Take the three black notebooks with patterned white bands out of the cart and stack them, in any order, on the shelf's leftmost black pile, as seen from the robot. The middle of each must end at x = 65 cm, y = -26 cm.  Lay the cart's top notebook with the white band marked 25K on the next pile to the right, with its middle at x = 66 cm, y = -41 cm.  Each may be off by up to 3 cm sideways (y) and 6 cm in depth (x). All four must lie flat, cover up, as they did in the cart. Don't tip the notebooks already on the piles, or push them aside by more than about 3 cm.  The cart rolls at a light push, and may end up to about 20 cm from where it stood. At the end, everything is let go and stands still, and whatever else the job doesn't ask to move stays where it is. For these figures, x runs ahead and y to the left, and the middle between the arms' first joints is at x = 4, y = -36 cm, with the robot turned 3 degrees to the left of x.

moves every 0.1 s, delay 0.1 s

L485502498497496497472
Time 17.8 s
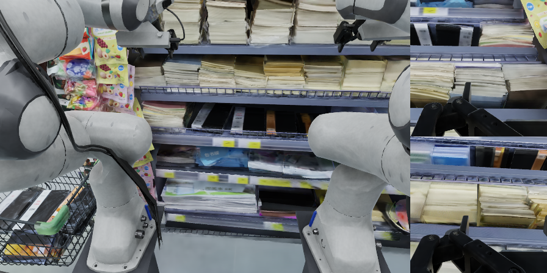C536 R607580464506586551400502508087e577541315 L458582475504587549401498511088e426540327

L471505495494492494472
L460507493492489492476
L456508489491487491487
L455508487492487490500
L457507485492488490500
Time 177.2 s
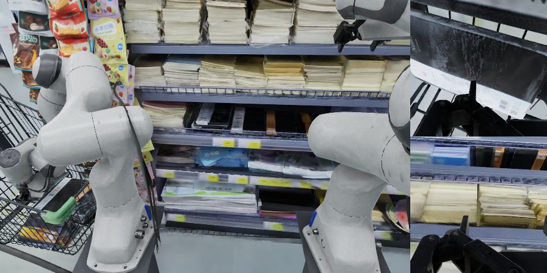C536 R607580464506586551400502508087e577541315 L298729473470588536480531407077e393587459

L524465516505501496500
L525465514505502496500
L526465512505502496500
L526466510505502496500
L526466508505503496500
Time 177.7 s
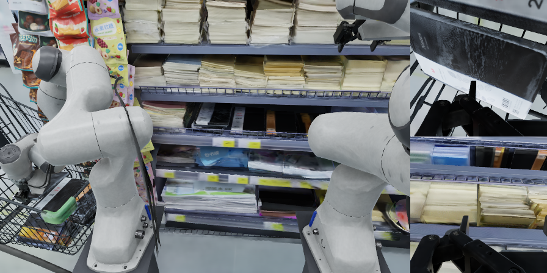C536 R607580464506586551400502508087e577541315 L301724472470588536481531407077e395582459

L524469508505503497500
L522472508505503497500
L519475509505502497500
L516478510505502497500
L514479510505502497500
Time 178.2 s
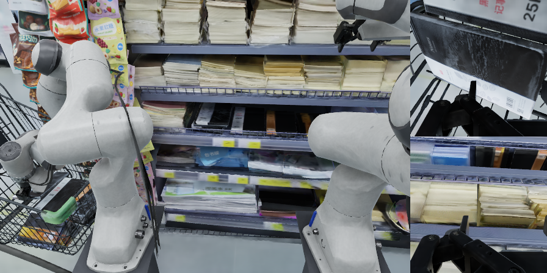C536 R607580464506586551400502508087e577541315 L304721471471589536481532407077e396577459

L513480511505502497500
L512481511505502498500
L512481511505502498500
L512483511505502498500
L510486510504502498500
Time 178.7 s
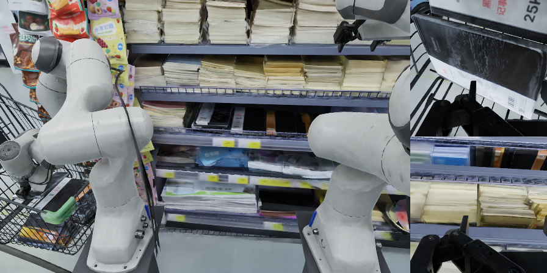C536 R607580464506586551400502508087e577541315 L305718471472588538481533408077e397575459

L509491510503501498500
L507496509502501498500
L506499509
L505500509
L504501509
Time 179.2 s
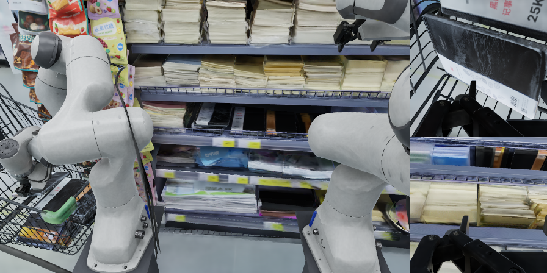C536 R607580464506586551400502508087e577541315 L306716471472588539480535408077e398573458

L504501509
L504501509
L504501509
L504501509
L504501509
L504501509
L504501509
L502503511
L501506514503501498500
L498511515503501498500
L494516515503501498500
L492521516504501498500
L490526516504501498500
L490529516504501498500
L491532516503500498500
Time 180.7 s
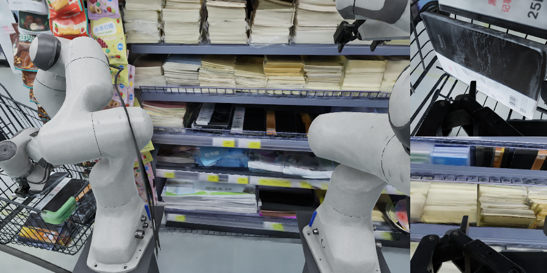C536 R607580464506586551400502508087e577541315 L304718471473587541480536409077e396575458

L492532516503500499500
L493531515
L494528514503499499500
L495525512503499499500
L494521509503499499500
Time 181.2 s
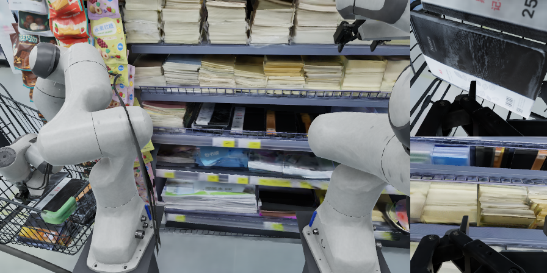C536 R607580464506586551400502508087e577541315 L302724471473587541480536409077e394580458

L493518506503499499500
L491514501
L489512496501499500500
L488508494501494497500
L486506491500489494500
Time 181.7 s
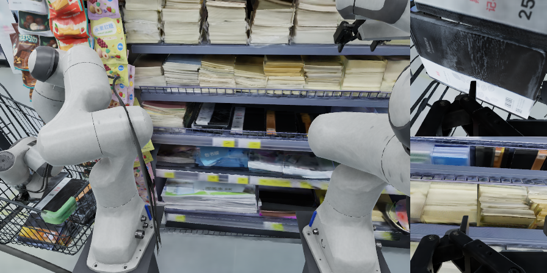C536 R607580464506586551400502508087e577541315 L302726471475587543480539410077e392582458

L486506489500484490500
L485505484499482488500
L484505481499480488500
L483505479498479488500
L484505479497479488500
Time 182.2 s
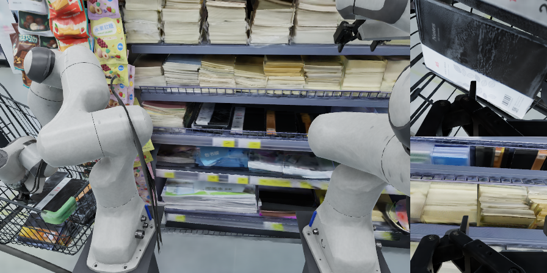C536 R607580464506586551400502508087e577541315 L301726471481589542502543410077e389582456

L484506480496479488500
L485507479495479488495
L485507478494478488495
L486508477493478488491
L486508476493478489495
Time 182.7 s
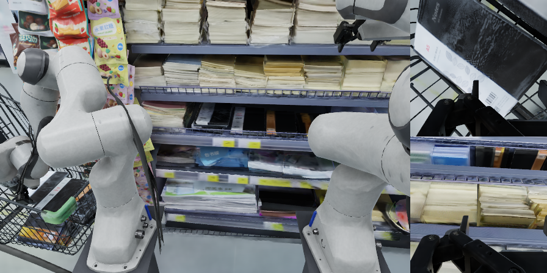C536 R607580464506586551400502508087e577541315 L300726468490593536529537412070e386582454

L486509476492478489490
L487510476491479489495
L488511477491479489489
L488512477490479490494
L488514476489479490489
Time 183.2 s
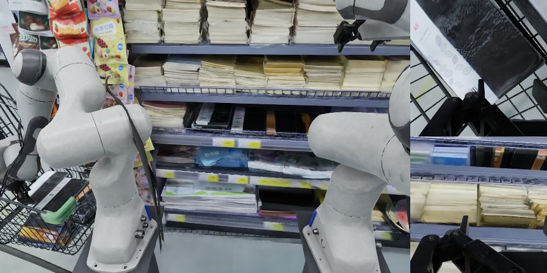C536 R607580464506586551400502508087e577541315 L301726464499596528555524420055e385582453

L488516476488479490494
L489517476486479491490
L489517477485479492495
L488516481488485496495e497524501
L488516482487485496496e498524501
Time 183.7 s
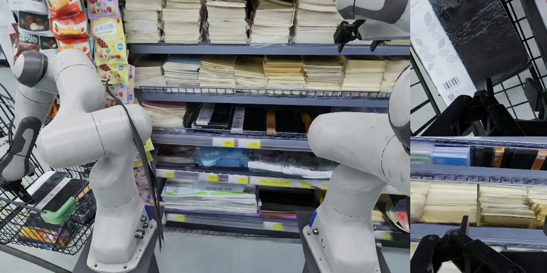C536 R607580464506586551400502508087e577541315 L303727460509598518574506433043e384584453

L489516482486483496500
L489516481484481495500
L488516482482480495500
L486515484485486498500
L484515487489491501500
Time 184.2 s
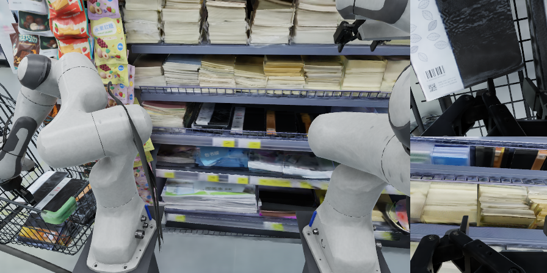C536 R607580464506586551400502508087e577541315 L305728458517598508586489450039e385588454

L484514488492496503500
L485513487494497503500
L485511488495498503500
L485510488495499503500
L487510490496499503500
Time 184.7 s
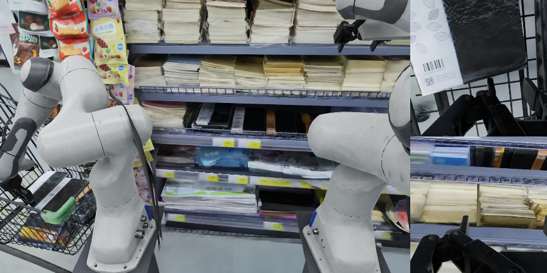C536 R607580464506586551400502508087e577541315 L303730457516599504587487453039e385591454

L491508493497500502500
L494506496
L496503499
L497500500
L498498501
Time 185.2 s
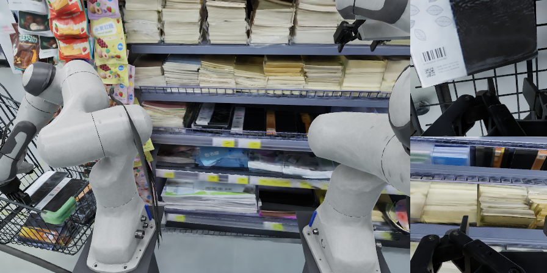C536 R607580464506586551400502508087e577541315 L301732455515599501587487453039e385595454

L499498500
L500498500
hold
L501498501
L502498501
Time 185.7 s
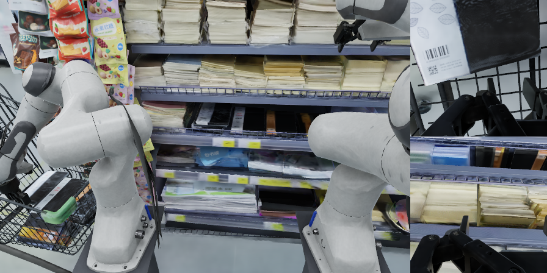C536 R607580464506586551400502508087e577541315 L300732455514599501588488453039e385595454

L502498501
L502498501
L502498501
L504500501500499500500
L505501501
L506502502499499500500
L507502502
L507502502498499500500
L507502501
L507501504
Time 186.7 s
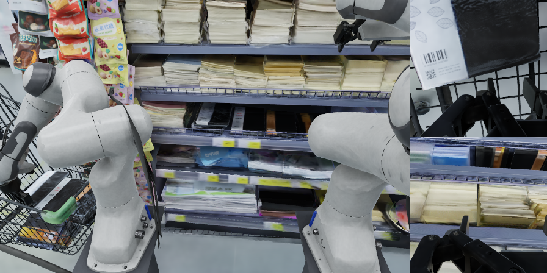C536 R607580464506586551400502508087e577541315 L302733456515599501588487454039e385595454

L507501505
L506501505
L506501505
L507500507
L509500510
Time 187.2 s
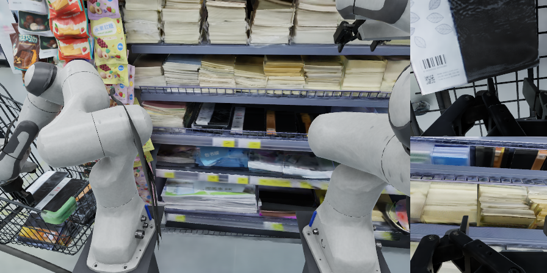C536 R607580464506586551400502508087e577541315 L302733457514599500588487454039e386595455

L509500511
L509500511
L509500511
L509500511
L509500511
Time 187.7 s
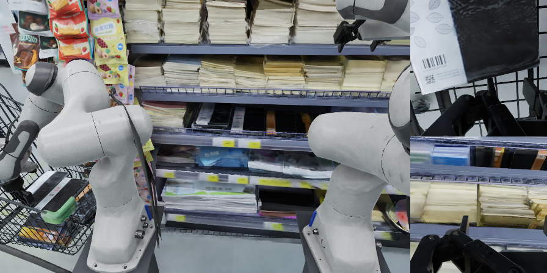C536 R607580464506586551400502508087e577541315 L302733457513599499588487455039e386595455

L509500511
L509500511
L509500511
L509500511
L509500511
L509500511
L509500511
L509500511
L509500511
L509496513503501498500
L509492515504500498500
L509489517505500498500
L509485519506500499500
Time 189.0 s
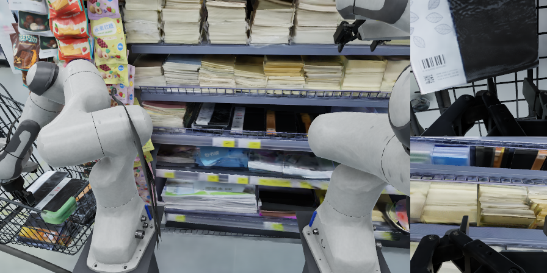C536 R607580464506586551400502508087e577541315 L303733457513599498589488455039e387594456

L509483522507500501500
L509482524509501503500
L509483526510501505500
L510485526511502506500
L511486526511502506500
